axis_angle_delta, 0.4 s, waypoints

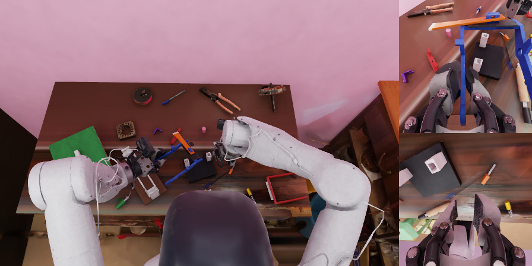R 459 -101 120, 6 10 -99, -5 -99 -10, 23. L 460 128 151, 54 -77 -34, -82 -57 0, 6. Camera 78 14 1111, 45 -2 -90, -1 -100 1

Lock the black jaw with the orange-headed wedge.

right position: -1.7 -3.2 -6.0; rotation: -0.19 0.18 -0.97 24.6; gripper: 2.3
left position: 0.0 0.0 0.0; rotation: -0.82 -0.17 -0.55 0.1; gripper: 0.0
